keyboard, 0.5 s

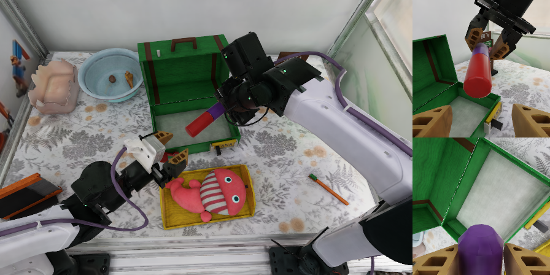R 78 486 365, -22 86 47, 61 50 -62, 33. L -42 492 249, 72 1 70, 70 1 -72, 49. Camera 702, 5 88 48, 100 -6 0

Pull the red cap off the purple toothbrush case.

R> x33
